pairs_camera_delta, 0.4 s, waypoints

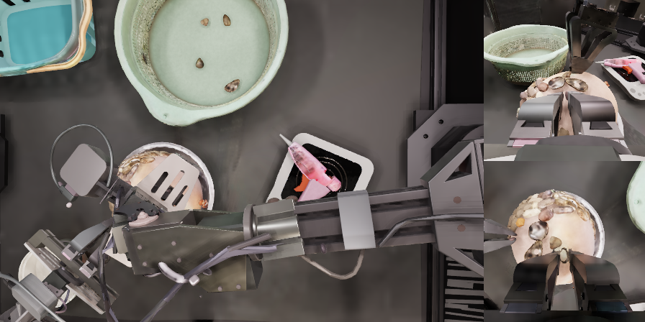R -125 49 553, -23 -15 96, 58 -82 1, 9. L -184 90 555, 65 -73 20, 75 66 -3, 2. Camera 689, -8 3 -100

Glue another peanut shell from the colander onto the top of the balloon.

R: position x=+1 y=-1 z=+2 rotation rx=+0.1 ry=+0.3 rz=+0.0 grip=-7 | L: position x=+1 y=+0 z=+1 rotation rx=-0.1 ry=+0.4 rz=+0.0 grip=-1
